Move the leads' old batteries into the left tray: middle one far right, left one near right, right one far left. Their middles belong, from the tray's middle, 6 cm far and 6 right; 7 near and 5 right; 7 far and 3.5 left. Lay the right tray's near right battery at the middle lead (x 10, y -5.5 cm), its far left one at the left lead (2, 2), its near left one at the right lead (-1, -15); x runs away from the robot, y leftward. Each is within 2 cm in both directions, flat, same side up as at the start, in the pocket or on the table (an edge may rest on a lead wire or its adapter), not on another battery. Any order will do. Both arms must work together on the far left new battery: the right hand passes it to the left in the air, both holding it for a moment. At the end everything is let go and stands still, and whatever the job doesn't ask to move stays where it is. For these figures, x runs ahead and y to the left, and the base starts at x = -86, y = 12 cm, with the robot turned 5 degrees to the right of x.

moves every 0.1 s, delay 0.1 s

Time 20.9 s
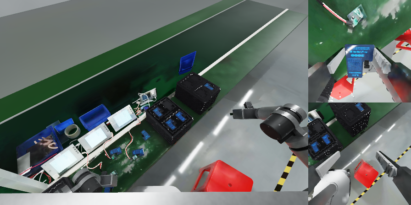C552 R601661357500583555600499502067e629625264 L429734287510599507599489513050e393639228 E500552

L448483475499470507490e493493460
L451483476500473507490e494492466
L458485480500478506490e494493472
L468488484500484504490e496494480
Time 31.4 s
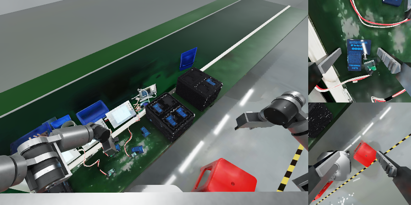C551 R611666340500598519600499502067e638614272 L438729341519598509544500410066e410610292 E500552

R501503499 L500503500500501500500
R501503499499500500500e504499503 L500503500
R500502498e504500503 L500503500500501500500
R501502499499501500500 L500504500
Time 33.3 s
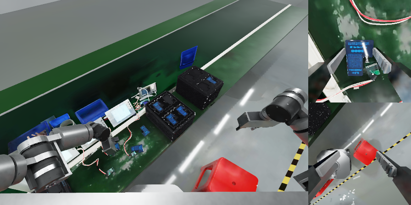C551 R610664337500599515600499502067e637612272 L437728341519598508540500408050e408609292 E500552

L500501500500500500486
L500501500500500500486
L499495500
L500489500
L500485500
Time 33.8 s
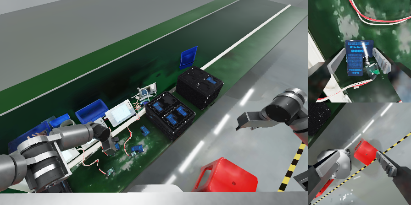C551 R610664338500599515600500501067e637612272 L437727341519598508540500408050e408609292 E500552

L500487500
L500492501
R500503500 L500497501
R500504500
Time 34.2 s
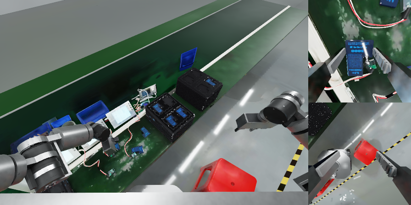C551 R611668339500599515600500501067e638613272 L438728342519598509540500409050e410609292 E500552

R500504500
R501503500
hold
hold
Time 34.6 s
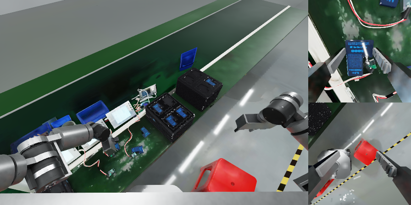C551 R611669339500599515600500501067e638613272 L438728342519598509540500409050e410609292 E500552

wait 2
L499499499e499500500
L499499500499498500490e497501499
L499498500499496500490e494503498
L499497500499495500490e489506496
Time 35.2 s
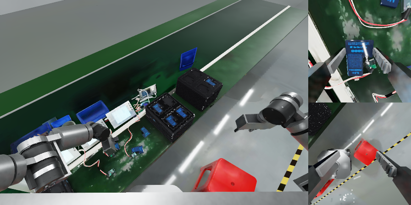C551 R611669339500599515600500501067e638614272 L438728342519598508542499409050e409609292 E500552

L496497499498493500490e486507495
L494496498498492500490e486507495
L494494498498490500490e483508493
L491494496497490501490e482509492
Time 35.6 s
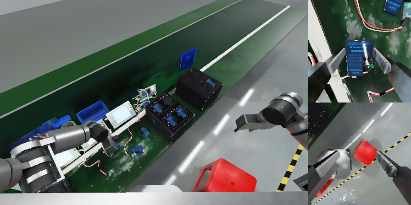C551 R611669339500599515600500501067e638614272 L437726342519598508553497415050e402613290 E500552

L490492495498489501490e481508491
L489489494499487502490e476510488
L487489491498487502490e476509488
L487486490499487502490e476507488
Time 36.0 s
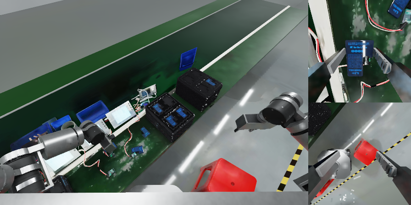C551 R611669339500599515600500501067e638614272 L434722340516598509567496426050e393617285 E500552

L486484489500486502490e475507486
L485483487500486502490e475506485
L485481487500486502490e476504486
L485480486501486502490e476503486
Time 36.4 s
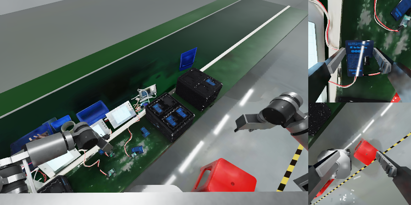C551 R611669339500599515600500501067e638614272 L429714336511599512582498443050e383620279 E500552

L485479485502486502490e477502486
L486479485502486501490e478501486
L487479485501487500490e480500487
L488480486501488500490e482499489
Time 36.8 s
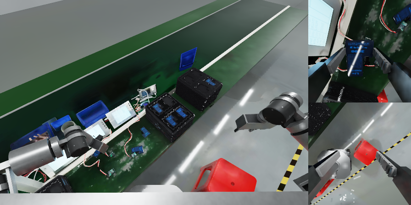C551 R611669339500599515600500501067e638614272 L423705331507598517592500461050e374621274 E500552

L489481488502489500490e484499490
L491484489502491500490e486499491
L492487490501492500490e489498493
L494490492501494500490e492498495
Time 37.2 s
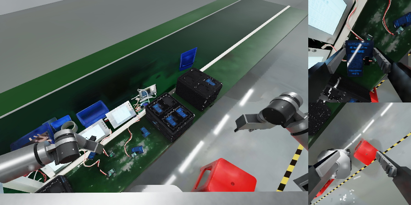C551 R611669339500599515600500501067e638614272 L419698326504598520597501476050e368621270 E500552

L497494495500497500490e495499497
L498498498e498499499
L499499499
hold
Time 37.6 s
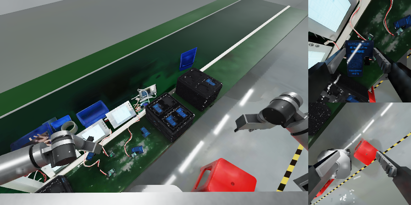C551 R611669339500599515600500501067e638614272 L418696325503598521598501480050e366621268 E500552

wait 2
L497502496500497499490e497500495
L488508489499492499490e493502487
L477515479498485499490e488504476
L466520469498478499490e482504466
L458522461497474499490e478502458
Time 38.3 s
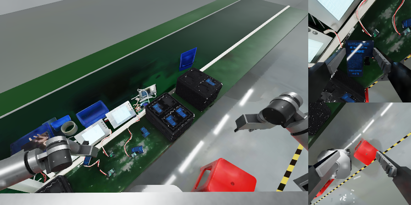C551 R612669339500599515600500501067e638614272 L411701318502598520600499498050e362622261 E500552

L452521456498472499490e477498453
L449518453499472501490e475494452
L448514452499473502490e477489454
L451509455500475502490e478486458
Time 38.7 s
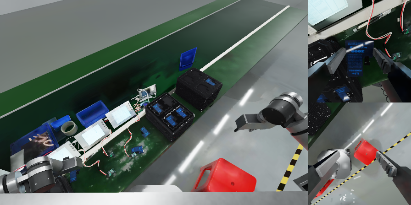C551 R611669339500599515600500501067e638614272 L391709300494598517592499539050e352621242 E500552

L457504459501478502490e481484463
L465501467501482502490e484484471
L474499476501488502490e488487480
L484498486500493501490e493492489
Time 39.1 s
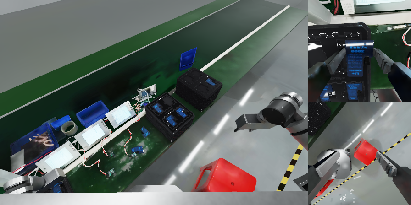C551 R611669339500599515600500501067e638614272 L374711285486598516576500566050e345615228 E500552

L494499494e498496496
hold
hold
hold
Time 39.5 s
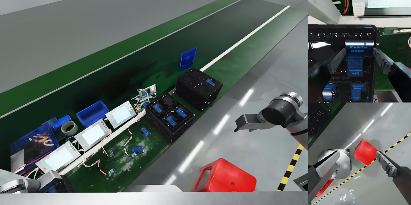C551 R612669339500599515600500501067e638614272 L371710283485598515573501569050e344614226 E500552

hold
L500505499500501500490e503502498
L500516497e508506495
L501518497e509506496
L501508499e504503498
hold
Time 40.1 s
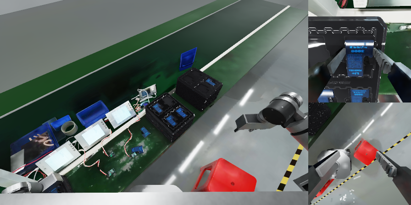C551 R612669339500599515600500501067e638614272 L371716282485598515573501568050e346615225 E500552

hold
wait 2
L500502502
L500503505
L500501504
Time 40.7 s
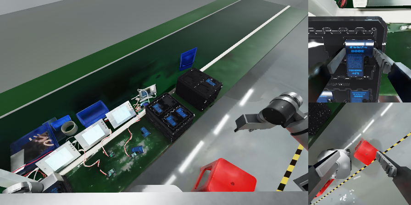C551 R612669339500599515600500501067e638614272 L371716282485598515573501568050e346616225 E500552

L500502501
L501504500
L501502500500501500517
L500500500500501500517
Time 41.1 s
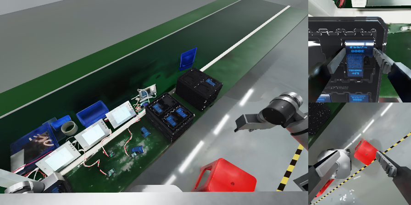C551 R612669339500599515600500501067e638614272 L371718283485598515573501568055e347616225 E500552

L500499500500500500505
hold
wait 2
L499494500
L500488500
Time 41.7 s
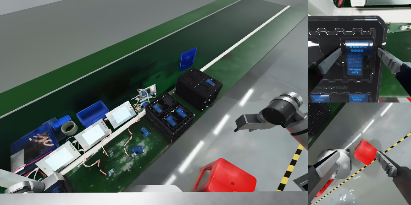C551 R612669339500599515600500501067e638614272 L372717283485598515574500568066e347616225 E500552

L500486500
L500487500
L500493499
L499498500
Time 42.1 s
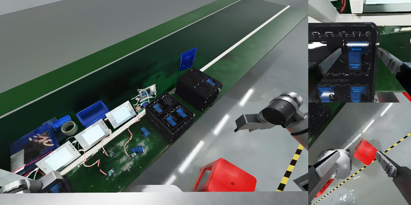C551 R612669339500599515600500501067e638614272 L372712284485598516574500567066e345615225 E500552

hold
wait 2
L506501502500502500500e503503502
L523505509499508499500e513512509
L545507520498515498500e525522520
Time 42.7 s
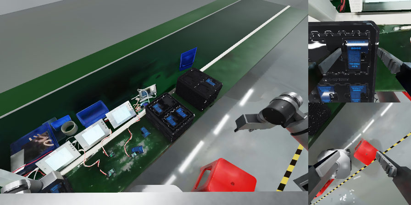C551 R611669339500599515600500502067e638614272 L374713284486598515576501565066e347616227 E500552

L566504533499521497500e536528532
L582496543501527497500e544528542
L590486550503531498500e549523550
L589477553504532500500e551515554
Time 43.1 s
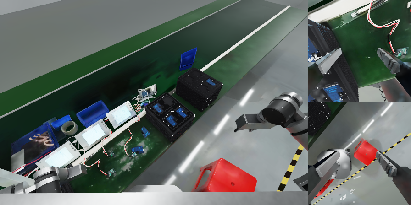C551 R612669339500599515600500501067e638614272 L403713298495598518594499534066e362626240 E500552

L579471549506530501500e547507551
L562471539506524501500e537500540
L537480524504515502500e523498525
L515491510502505501500e510498510
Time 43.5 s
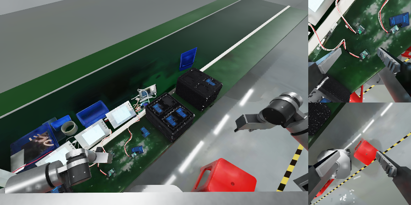C551 R612669339500599515600500501067e638614272 L432703316502597525600500495066e378630258 E500552

L503498502
hold
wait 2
L502501501500502500500e501499501
L508504503499506500500e505499505
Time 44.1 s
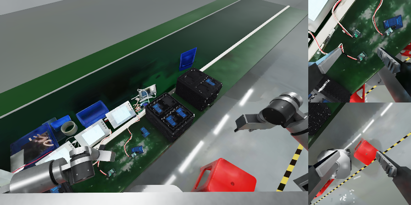C551 R612669339500599515600500501067e638614272 L434702317502597526600501491066e381629261 E500552

L517508506498510500500e512498511
L525510510498514500500e518496517
L532511513498519500500e523494521
L536511515498521500500e527492524
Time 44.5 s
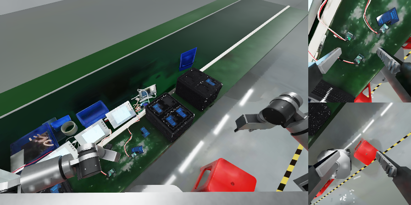C551 R612669339500599515600500501067e638614272 L442707320505597522596501473066e387628266 E500552

L538510517498522499500e530489526
L539507519498523499500e532486526
L539503520499522498500e533483526
L538500521501521498500e532481525
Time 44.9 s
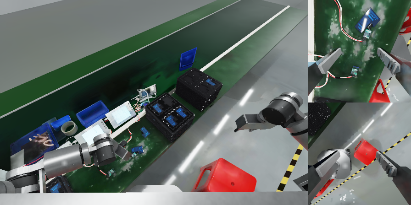C551 R612669339500599515600500501067e638614272 L458711327513598516581499442066e399624277 E500552

L534497521502519498500e530479522
L530494519502517498500e528479519
L525493517502515498500e525480516
L520493515502512499500e520482513
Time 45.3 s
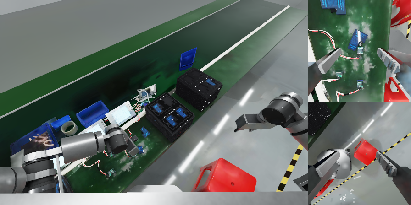C551 R612669339500599515600500501067e638614272 L471711335519597513561499421066e411616285 E500552

L514493512502508499500e515486509
L509494507502505499500e508492505
L503498503e503497502
hold
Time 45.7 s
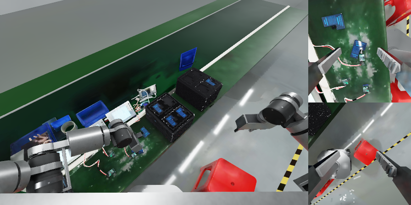C551 R611669339500599515600500501067e638614272 L476709339522597513552500415066e416611289 E500552

hold
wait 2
R500501498499500500500 L500505500500502500500
R500503497498500500500 L500511500500504500500
R501504497497500500500 L501513500500504500500
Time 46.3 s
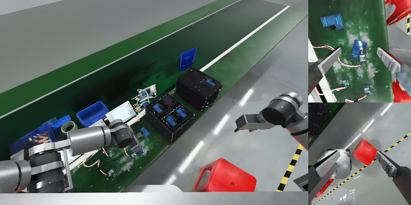C551 R612669339500599514600500501067e638614272 L476711339522597513550500413066e418610289 E500552

R501504496497500500500 L501513500500505500500
R500504496497500500500 L502512500500505500500e514501499
R500503498 L502507500
R500505498499500501500 L500511500500503500500
